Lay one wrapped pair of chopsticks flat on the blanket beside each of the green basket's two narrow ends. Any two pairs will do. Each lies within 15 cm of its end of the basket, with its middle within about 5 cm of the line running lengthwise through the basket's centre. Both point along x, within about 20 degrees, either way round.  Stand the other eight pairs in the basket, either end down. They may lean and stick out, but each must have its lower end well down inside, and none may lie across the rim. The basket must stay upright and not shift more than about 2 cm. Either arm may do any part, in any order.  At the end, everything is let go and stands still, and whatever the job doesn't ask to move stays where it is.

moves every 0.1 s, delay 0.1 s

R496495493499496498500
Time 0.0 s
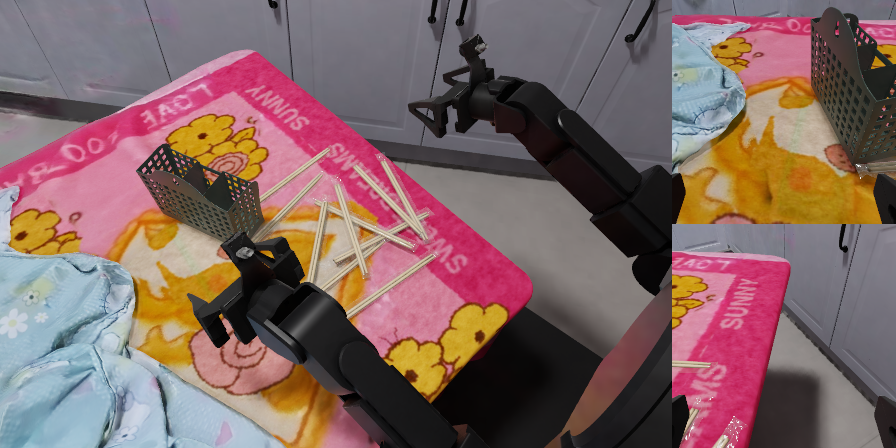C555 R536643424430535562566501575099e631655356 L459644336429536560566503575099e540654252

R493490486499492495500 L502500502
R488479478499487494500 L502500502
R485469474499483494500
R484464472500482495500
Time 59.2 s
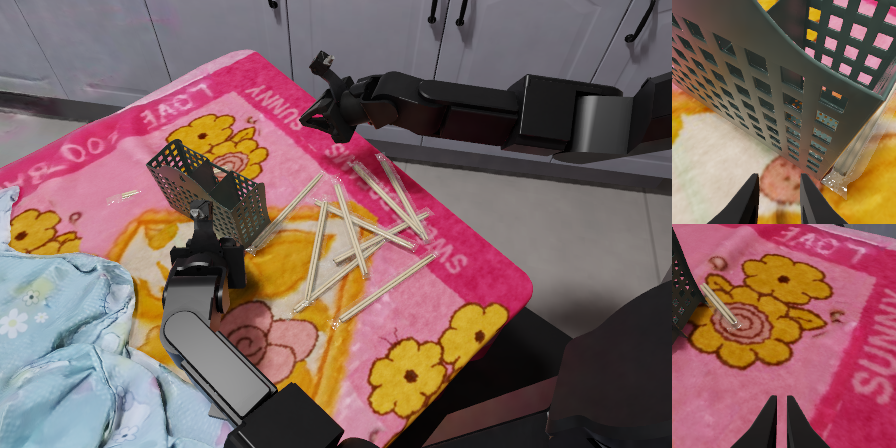C555 R484653419419552528534503594005e599632404 L453666363497555584600501502021e495638259

R528502519502507500500 L517490485497502502508
R529498521502508501500 L521490483494502501508
R535498525502509502500 L528490482494503502505
R529503520502507500500 L520492486496502502500
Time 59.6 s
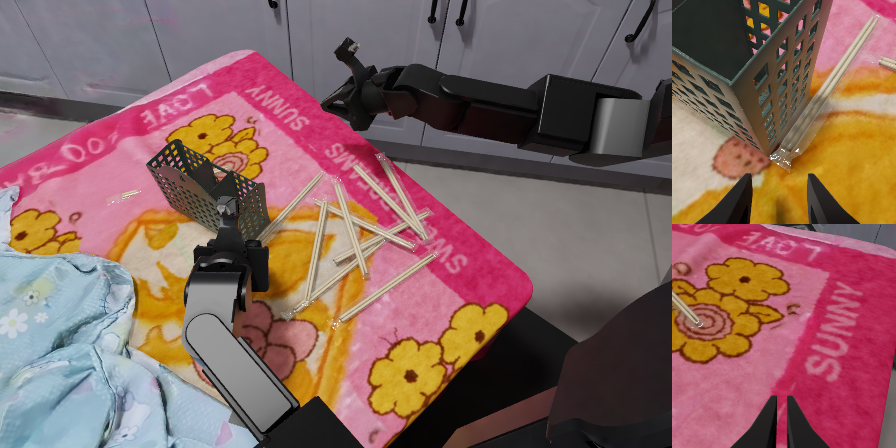C555 R493652427421549536543503590005e607634404 L463664359501561579600501498029e499640255

R528502518502507500500 L521492487496503501500
R529499520502508501500 L525493486494503501500
R536499525503509501500 L532493485493504501500
R530502520502507500500 L527496488495504501500
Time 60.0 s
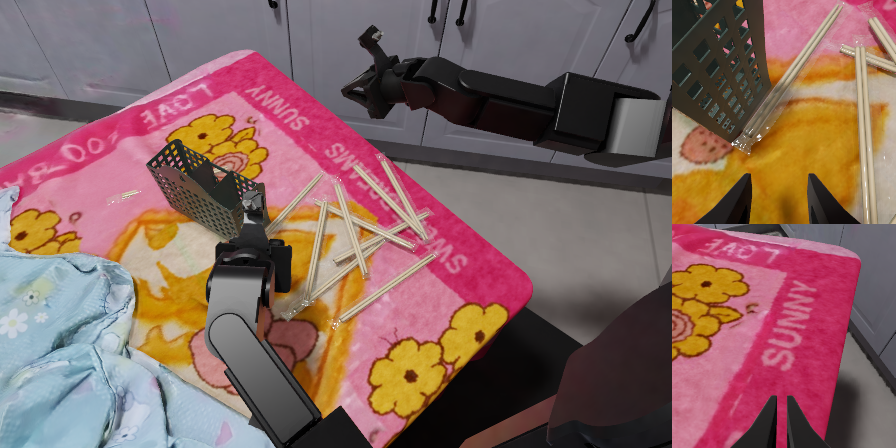C555 R502650435424547545552502585005e614634404 L472661356503567574600502495029e503642253

R528501518502507500500 L525500492495504501500
R530499520502508501500 L527506492492504500500
R536499524503509501500 L535508493491506499500
R530502520502507499500e520504493 L527505495494504500500
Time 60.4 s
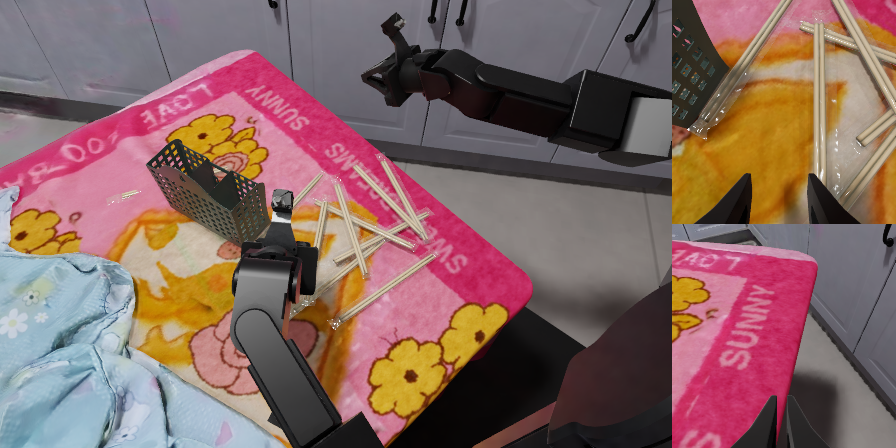C555 R511648443428544553560502580005e621634404 L481662354506575566599502490029e505642251

R528501517502507499500e517504492 L515508501
R531498520502509501500 L509515504
R535499521502509501500 L508522504
R530501518502507500500 L507521500497501497500
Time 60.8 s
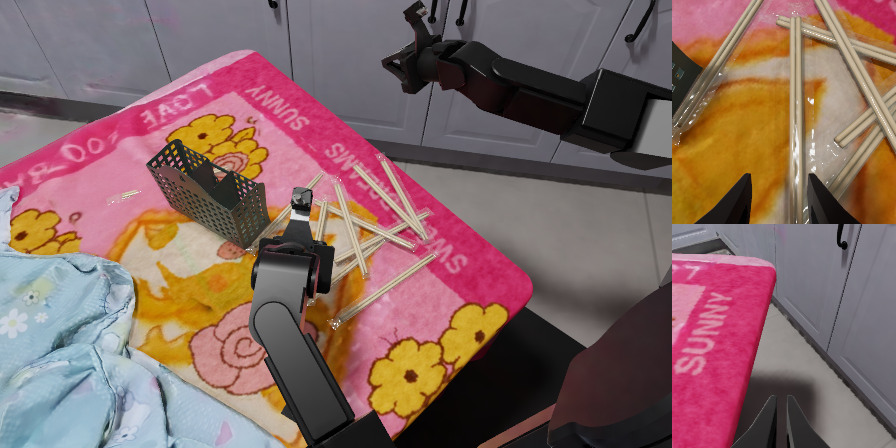C555 R521647451433542561568501573005e626634403 L485664355505576565599504488029e506643252

R530500519502507500500 L506516498497501497500
R531499519501508500500 L504511499
R537499522502510500500 L503509500
R530500518502507500500 L503508499
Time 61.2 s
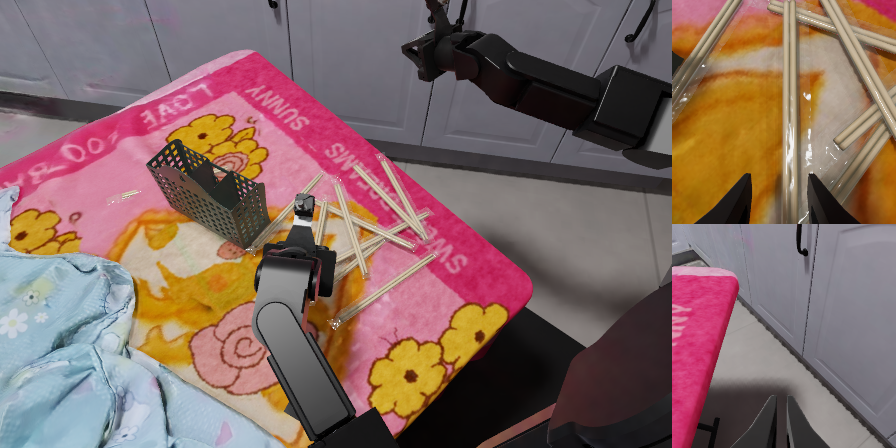C555 R531645459439539569575501566005e631634403 L486669356507577564599501487029e506644253

R524502513501505500500 L502506498
R523502512500506500500 L502504498
R523502512500506499500 L502503498
R520503509500504499500 L503503498
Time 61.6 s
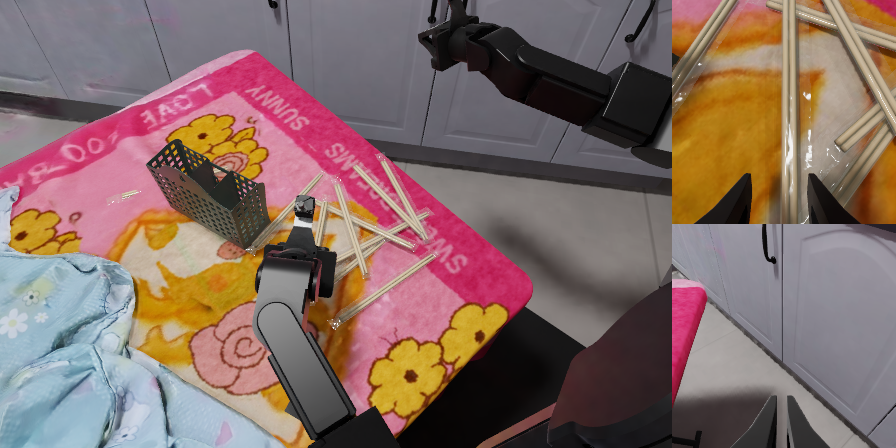C555 R538643465444537574580501560005e635633403 L486670356508577563599501487029e507644253

R517503507501503499500 L503503498
R516504505500503499500 L502502498
R514504505500503499500 L502502498
R514503505 L502502498
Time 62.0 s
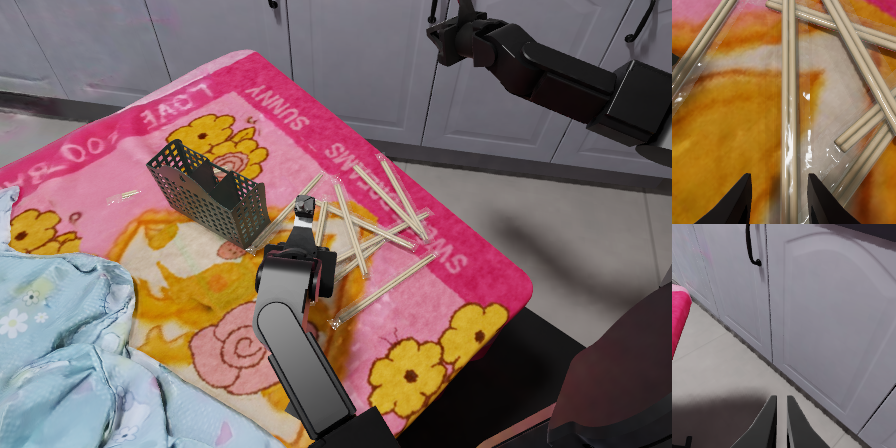C555 R542642468447536577582500557005e637633403 L486670356508577563599501487029e507644253

R514504505500503499500 L502501499
R515505505500503499500e507503493
R511505503
R509506501
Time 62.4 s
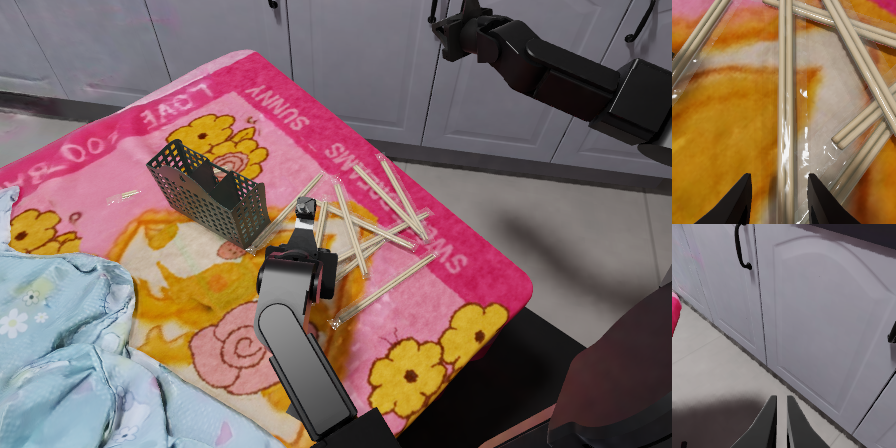C555 R545641470449535578584501555005e638632402 L487670356508577563599501487029e507644253

R507507500
R507507499
R507507499
R507507499
R505504500
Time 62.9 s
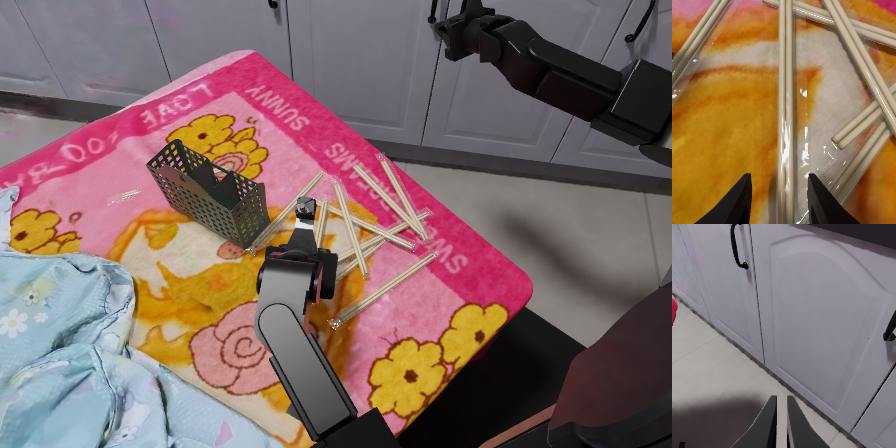C555 R546642470449536578584501554005e639633402 L487671356508577563599501487029e507644253

R503501500
hold
hold
hold
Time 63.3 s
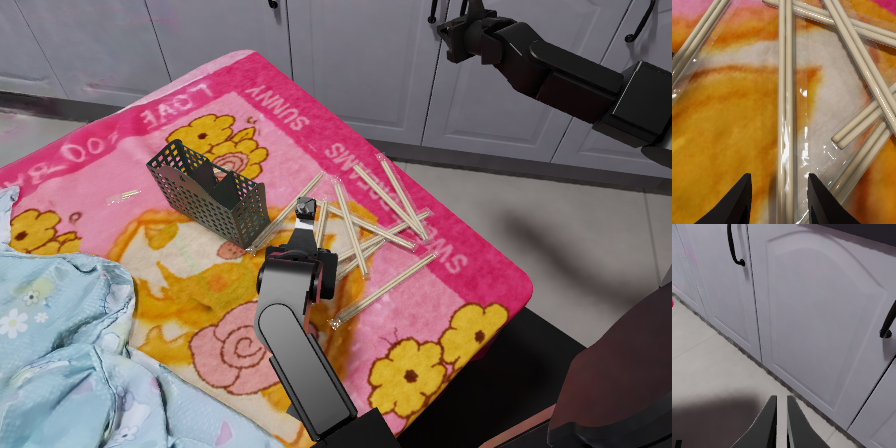C555 R547643470450536579584500554005e639633401 L487671356508577563599501487029e507644253

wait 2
L501507503
L502514506
L503519507
L502520506
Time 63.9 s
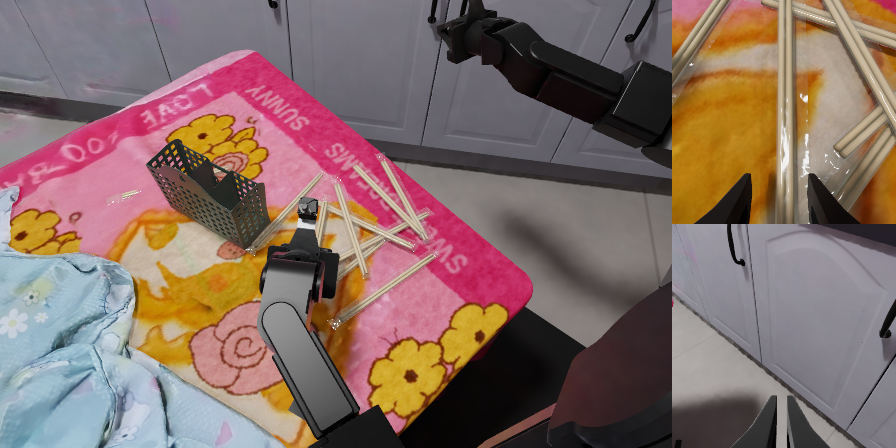C555 R547643470450536579584500554005e639633401 L487673358508577564599501487029e507645254

L500517504
L499514504
L498510504
L498507503
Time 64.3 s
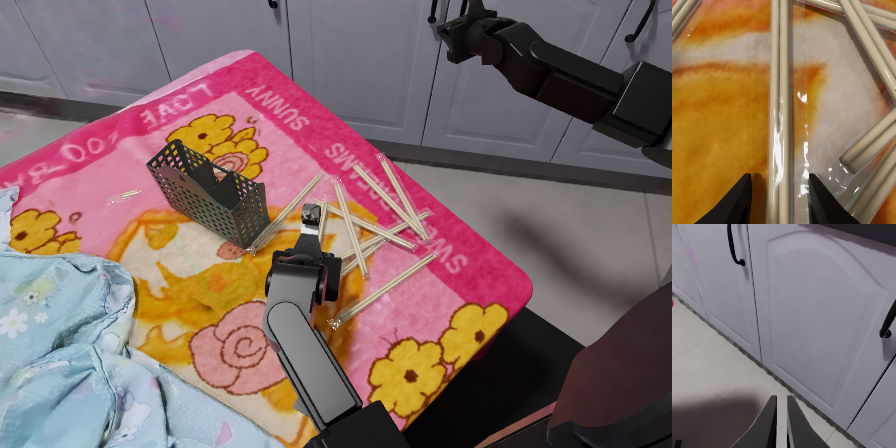C555 R547643470450536579584500554005e639633401 L488679359508577563599501487029e508645256

L498505502500500500495
L499505501499499500495
L498505500498499500492
L497504500499500500492
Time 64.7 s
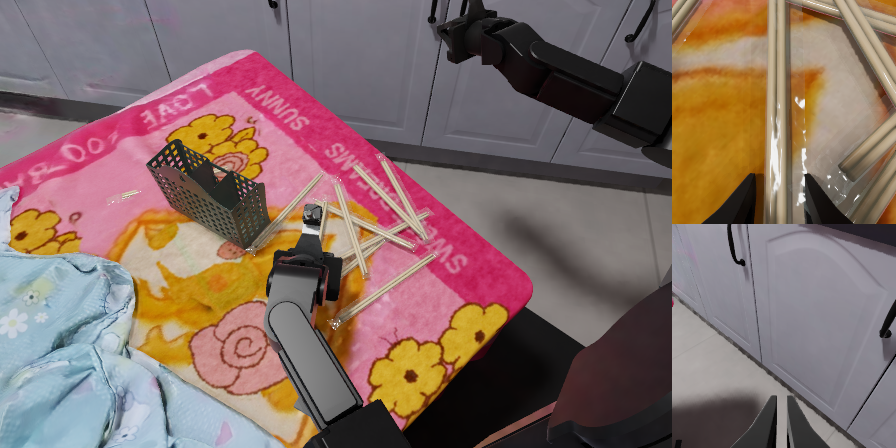C555 R547643470450536579584500554005e639633401 L489679360508576564599501486023e509646256

L497504500499500500492
L496504499498499501492
L495504499498499501493
L495504499498499501495
